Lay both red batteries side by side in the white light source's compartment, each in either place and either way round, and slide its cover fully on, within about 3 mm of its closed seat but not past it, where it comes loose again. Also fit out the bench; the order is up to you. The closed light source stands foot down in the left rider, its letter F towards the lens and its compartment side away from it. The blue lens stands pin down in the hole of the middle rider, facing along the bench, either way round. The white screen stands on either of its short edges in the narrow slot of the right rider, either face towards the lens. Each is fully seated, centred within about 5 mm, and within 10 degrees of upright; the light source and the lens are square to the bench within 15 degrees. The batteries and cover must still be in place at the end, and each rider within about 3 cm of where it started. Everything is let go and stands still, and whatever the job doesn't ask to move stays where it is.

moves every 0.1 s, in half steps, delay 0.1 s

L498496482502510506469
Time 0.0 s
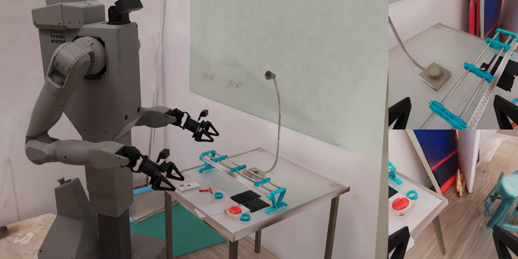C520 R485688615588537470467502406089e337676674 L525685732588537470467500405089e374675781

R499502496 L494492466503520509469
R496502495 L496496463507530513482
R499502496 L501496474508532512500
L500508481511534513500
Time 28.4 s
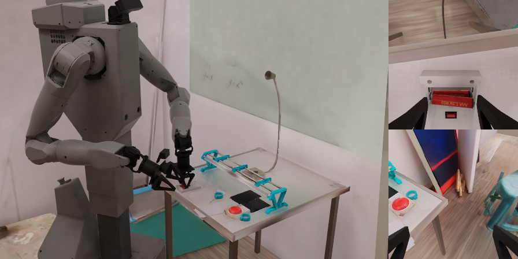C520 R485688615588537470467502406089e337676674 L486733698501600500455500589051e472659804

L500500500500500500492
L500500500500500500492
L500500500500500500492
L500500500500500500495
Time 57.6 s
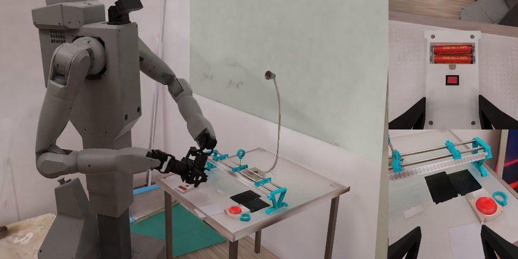C520 R511702660587544523524503403064e355682654 L495734703464586463431502572055e473651817

R538530546497478503500 L500502506
R538530546499478503500 L502500506
R538532548499478503500
R536532547499478503500
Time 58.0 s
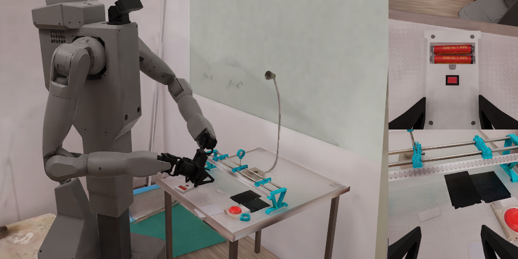C520 R517709671581546536539504408064e365683649 L494735704463586464431501572055e473651817

R536534547499476503500
R538536546498476501500
R536536542498478501500
R532536537499480503500
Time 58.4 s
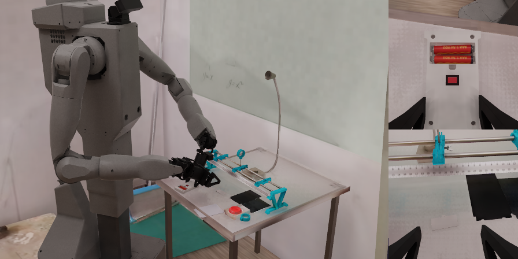C520 R523716682573548549554504416064e376684646 L494735704463586464431501572055e473651817

R528534532499482503500
R525528527501486502500
R521522522500488500500
R516518520500490500500
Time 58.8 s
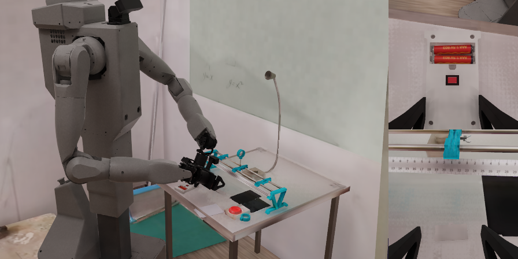C520 R528723688565550557564505423064e385684644 L494735704463586464431501572055e473651817

R508510512
R506510504
R501514502
R501518502
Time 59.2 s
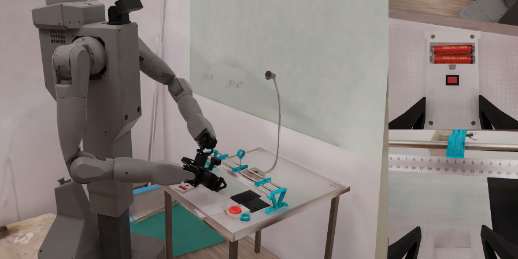C520 R530726690563550559566505425064e388684644 L494735704463586464431501572055e473651817

R501516502
R501516502
R501514502
R501512502
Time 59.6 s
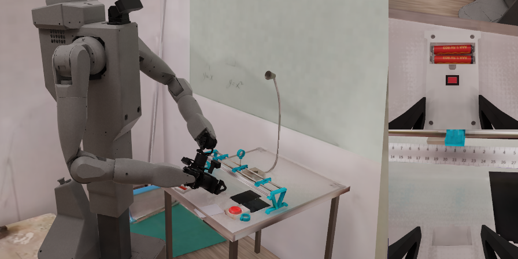C520 R529729689563550560566506425064e388684645 L494735704463586464431501572055e473651817

R501506504
hold
hold
hold
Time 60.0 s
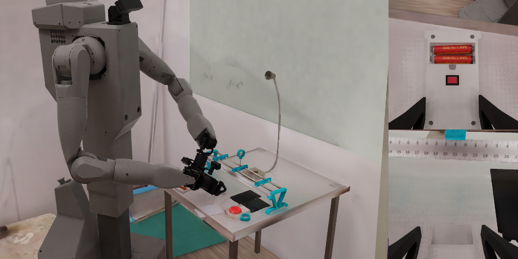C520 R529730690563550560566506425064e389684645 L494735704463586464431501572055e473651817

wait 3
R503510501
R503516503
R503520503
R503514501
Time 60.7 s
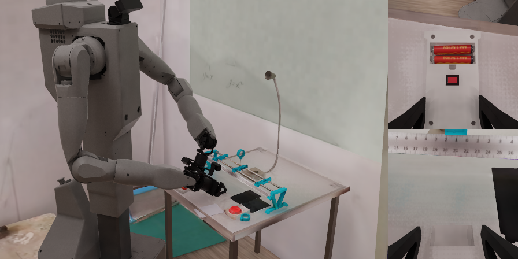C520 R530732690563550560567506426064e389684646 L494735704463586464431501572055e473651817

R502512499
R502512499
R502514499
R500516500
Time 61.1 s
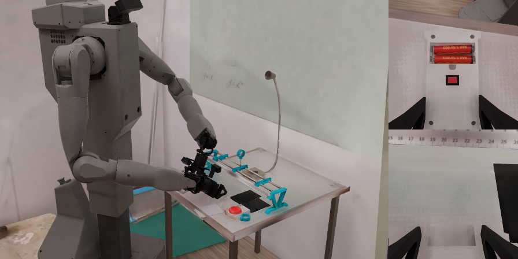C520 R530735690563549560567506426064e390684646 L494735704463586464431501572055e473651817

R500508500
R499504498
R499504498500502500495
R499504498500502500495
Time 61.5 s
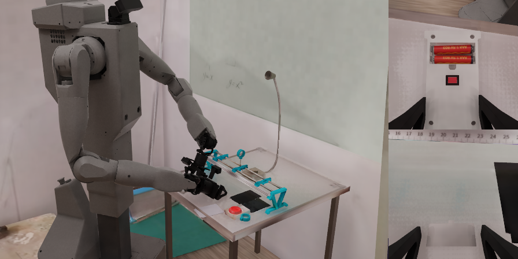C520 R530736691563549560567505426063e391684646 L494735704463586464431501572055e473651817

R497504499499502503495
R498502501499500503495
R499500498500500500495
R499502498500500500495
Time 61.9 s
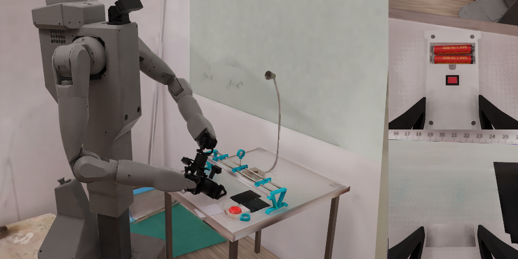C520 R530736691563549560566505425055e391684647 L494735704463586464431501572055e473651817

R499502498500500500495
R501502497500500500495
R501502497500500500495
R500502500500500500495
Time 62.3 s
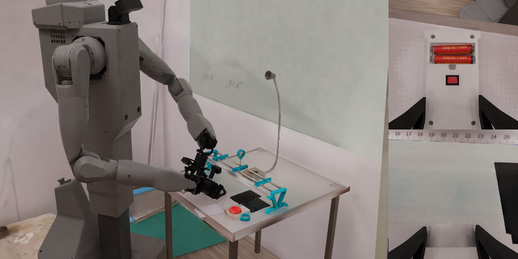C520 R530736691563549560567505426051e391684647 L494735704463586464431501572055e473651817

R498502501500500500495
R499502498500502500507
hold
hold
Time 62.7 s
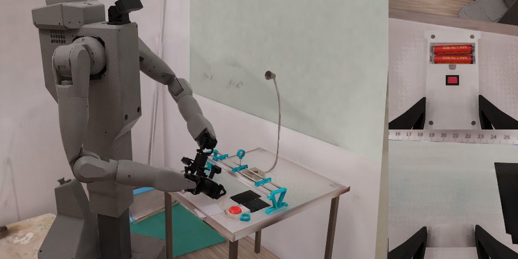C520 R530736691563549560566505425051e390684647 L494735704463586464431501572055e473651817

hold
hold
R469478492499498503500
R438458482497496503500
R419456480499492503500
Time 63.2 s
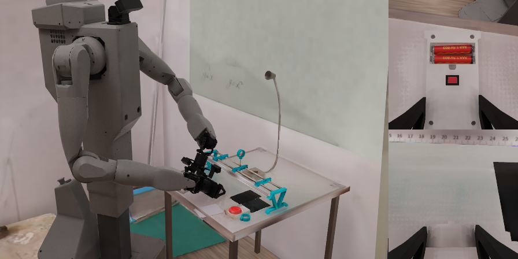C520 R528733691563550559566505425051e388684646 L494735704463586464431501572055e473651817

R418474478497492503500
R432482488499492503500
R432480494499492503500
R427480496499492503500
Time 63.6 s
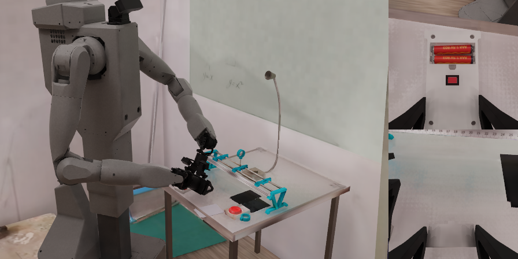C520 R514728686560553560569504428051e375683639 L494735704463586464431501572055e473651817

R430480499499492503500
R427490496499492504500
R425488497499492504500
R429488497499492503500
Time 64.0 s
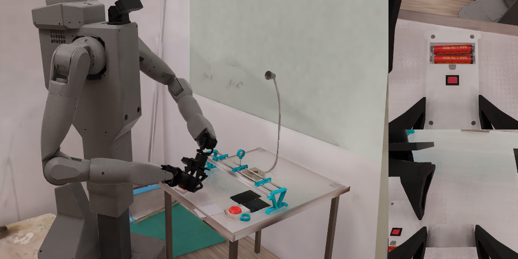C520 R501726686556554562572505431051e364681634 L494735704463586464431501572055e473651817

R427492503499492504500
R425494503499492504500
R429492504499492503500
R437500507499492503500
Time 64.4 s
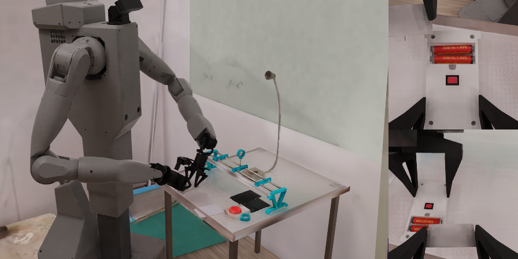C520 R488724686553556564575505434051e354677630 L494735704463586464431501572055e473651817

R448504510499494503500
R457504511499494503500
R464502511
R472500510
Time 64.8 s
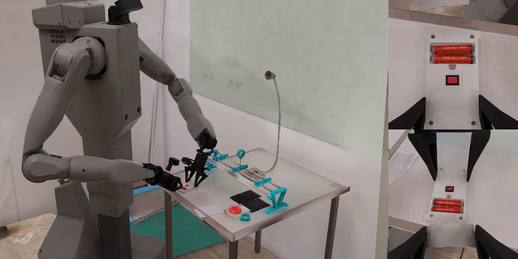C520 R479726686550559564576506435051e348675628 L494735704463586464431501572055e473651817

R480498509502496499500
R493500511
R504502511
R507504513
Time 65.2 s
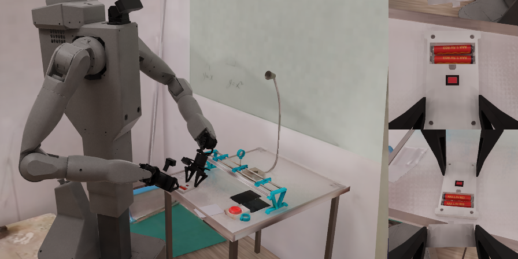C520 R476727687549559565577507436051e346674627 L494735704463586464431501572055e473651817

R508502510
R508498510
R510500511
R507498508
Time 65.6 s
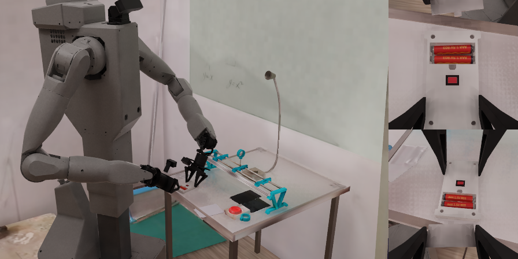C520 R477729688548559565577507436051e347674628 L494735704463586464431501572055e473651817

R505494507
R501492504
R501492504
R502492506
R501496504
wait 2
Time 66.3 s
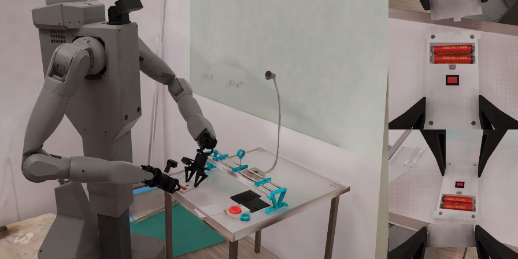C520 R477729689549559565577506437051e347675629 L494735704463586464431501572054e473651817

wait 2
R508506506
R513514508
R517516511
R514516510
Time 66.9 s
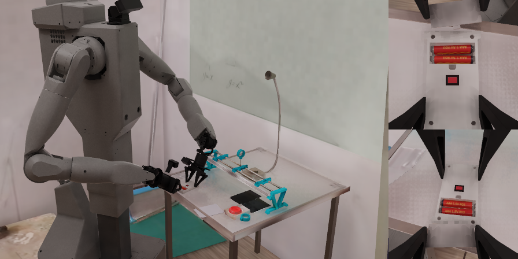C520 R479730690549558565577506437051e349676630 L494735704463586464431501572054e473651817

R512510511
R512504509
R511500507
R510502505
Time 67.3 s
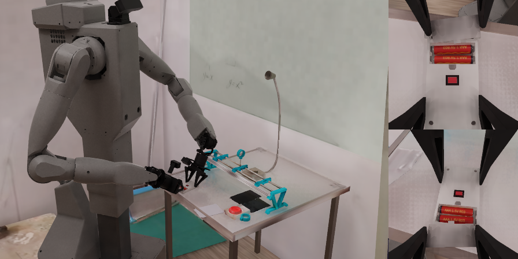C520 R481732693548558566578506437051e351677632 L494735704463586464431501572054e473651817

R510502499
R509502495
R510502492
R509502490
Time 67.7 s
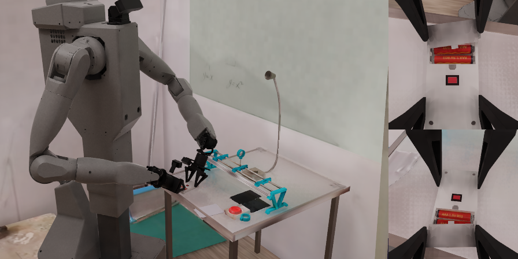C520 R483732693548558566578506438051e353678632 L495735704464586464431501572054e473651817

R508502493498504501500
R505504496497506499500
R506504498495510498500 L496500499
R507504502494512496500 L495500498
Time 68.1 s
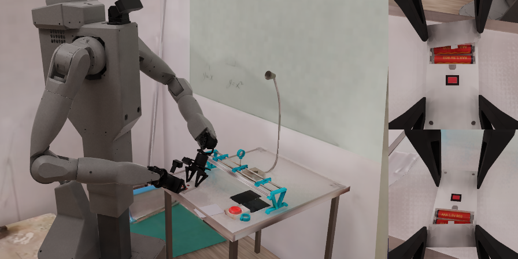C520 R484732693549558565577506437051e353678633 L495735705464586464430501572055e473650817

R506504504497512497500 L492502496
R505502507499512496500 L491502499
R502504506499508498500 L491502499
R503504501 L491502499
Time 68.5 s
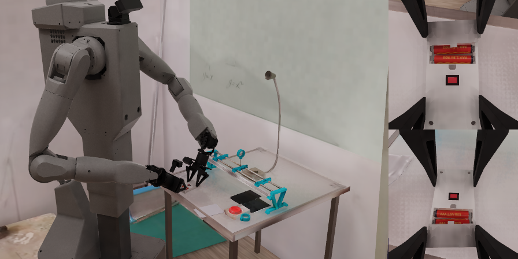C520 R484732694554557561573503432051e351678636 L496735705465587464430501571055e473650818

L491502499
L491502499
L491502499
L493502498
L494502500
L494502500
R489502493501502502500 L494502500
R478500485502502506500 L494502500
R472500480502504506500 L494502500
R471502478 L496502499
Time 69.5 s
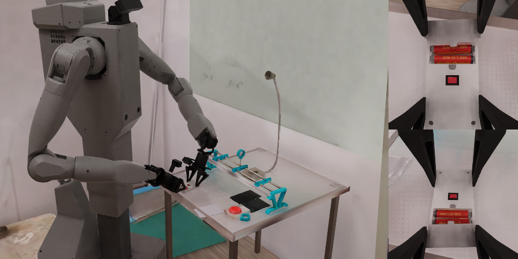C520 R483731693555557561572504431051e349678636 L495735705464586465430501572055e473650818

R472504480
R474502481
R482490485500496500500
R485482488501490502500 L504500501
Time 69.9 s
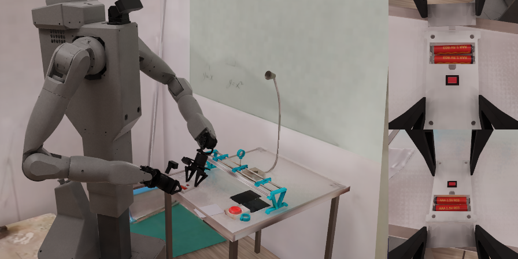C520 R479732690555558560571505430051e346676634 L495735705464586464431500572055e473650818

R490474489501484502500
R493474486500484500500
R502486489498492501500
R506500498
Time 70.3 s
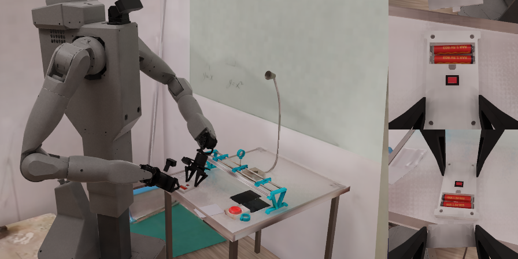C520 R477728688549558565577506436051e346674629 L495735705464586464431500572055e473650818

R503506503
R505506507
R505508507
R505506502
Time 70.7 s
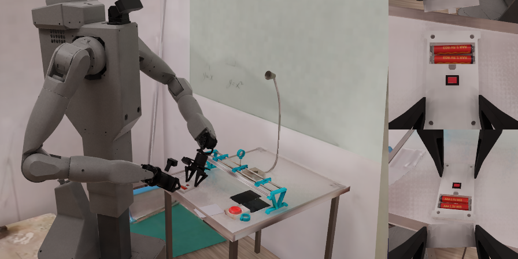C520 R478728688549558565577506437051e347675628 L495735705464586464431500572055e473650818

hold
hold
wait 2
R505512507
R509524514
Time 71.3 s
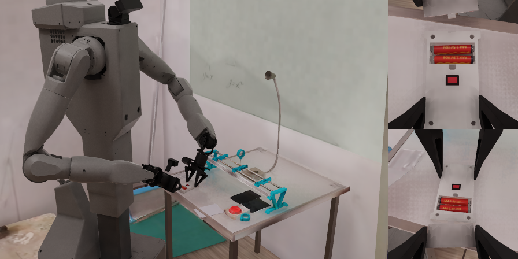C520 R479729689549558565577506437051e348675629 L495735705464586464431500572055e473650818

R511522519
R514514516
R515506512
R514502510
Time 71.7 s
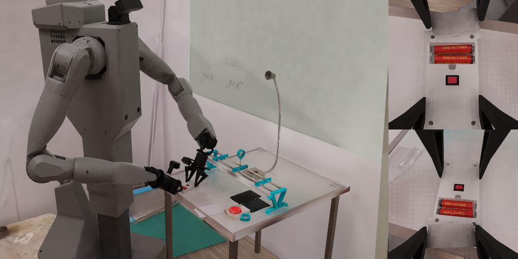C520 R480732692548558565577507437051e351677632 L495735705464586464431500572055e473650818

R512500509
R509500507
R511500500
R509500497
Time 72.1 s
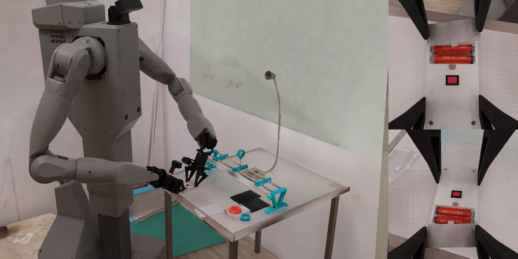C520 R482732693548558565577506437051e353678633 L495735705464586464431500572055e473650818

R509500495
R511500494
R509500495499504498500
R507500495499506496500
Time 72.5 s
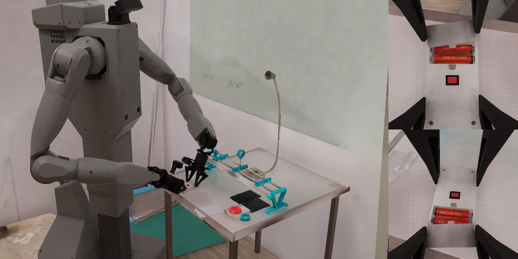C520 R483732693548558566578507438051e354678633 L495735705464586464430500572055e473650818

R504502501497508497500
R509500501496512495500
R508500506498512494500
R507500508498512494500
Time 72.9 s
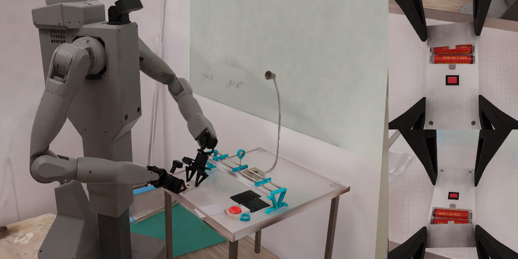C520 R484733694552558563575505434051e352678634 L495735705464586464430501572055e473650818

R505502507499508496500 L496502499
R505502502 L496500499
L494500500
L494500500
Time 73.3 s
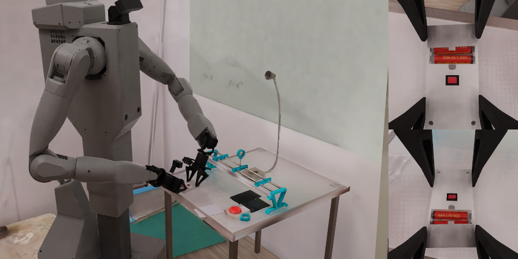C520 R484732694555558561572504431051e351678637 L496735705464586465430501572055e473650818

L494500500
L494500500
L496500499
L494500500
R499502498500502500490 L496500499
R497502497 L494500500
R497500497497502499514 L496500499
R499500498497502499511 L494500500
R499500498500500500508 L496500499
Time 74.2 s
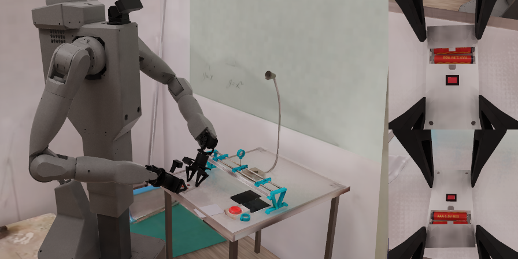C520 R485732694556558559572502430056e351678637 L496735705464586465430501572055e473650818

R496500501 L496500499
L496500499
L496500499
R498490501 L496500499
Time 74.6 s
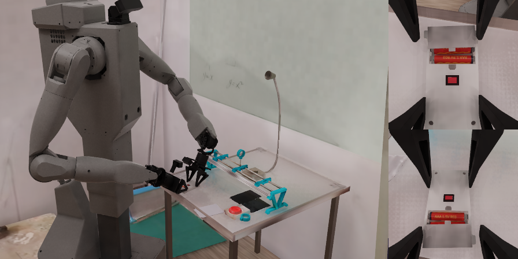C520 R485732694556558559571502430060e351678637 L496735705464586465430501572055e473650818

R498480501 L496500499
R498484501502502495460 L496500499
R496490501506502492460 L496500499
R492498501507504491460 L496500499
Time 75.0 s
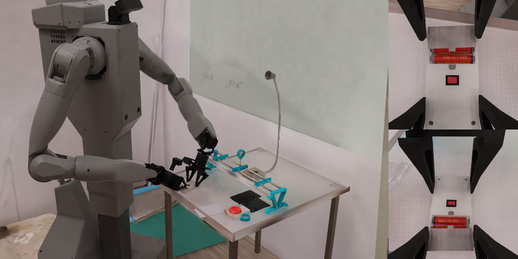C520 R485730694557556560572502430037e350678637 L496735705464586465430501572055e473650818

R492500501507504491480 L496500499
R494500500507504489500
R494500500507504489500
R496500499504502494500
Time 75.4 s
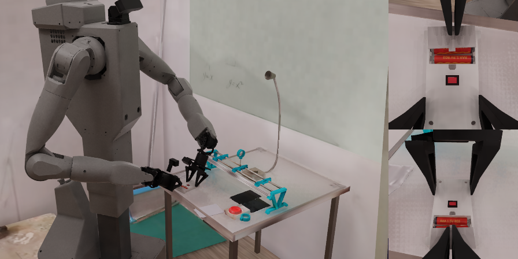C520 R484729694562549561570500429002e346677638 L495735705464586465430500572055e473650818

hold
hold
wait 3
R504502499
R505508496
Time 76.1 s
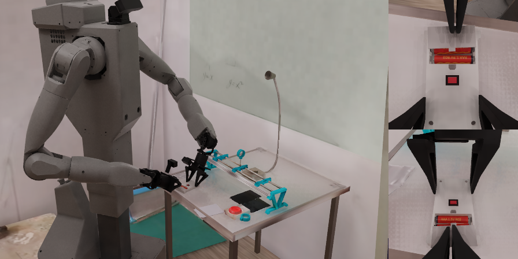C520 R483730694563547562570500428002e345677639 L495735705464586465430500572055e473650818

R503514497
R503514497
R504514499
R502518499
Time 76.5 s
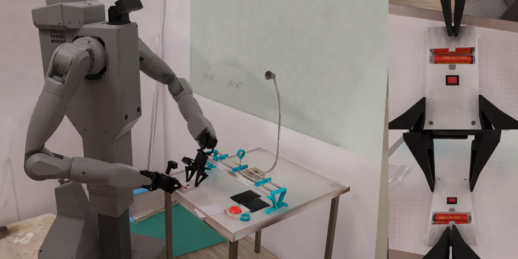C520 R483732694564546562570500429002e346677639 L495735705464586465430500572055e473650818

R500500500500500500500
R500500500
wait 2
R499508498
R499512498
R506510504
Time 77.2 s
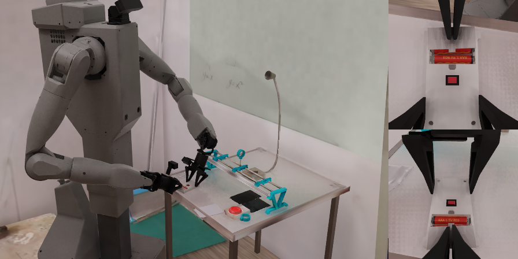C520 R484732694564545563570500429003e346678640 L495735705464586465430500572055e473650818

R510510509
R513510512
R513510512
R510512511
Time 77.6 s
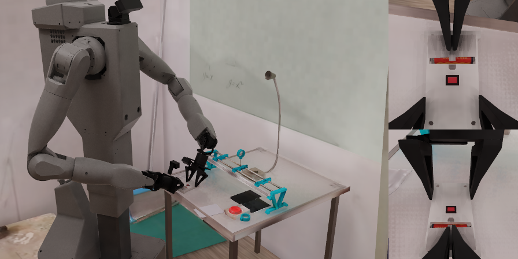C520 R486732696564544563570500429003e348678641 L495735705464586465430500572055e473650818

R512512511
R511510513
R511512513
R505500509
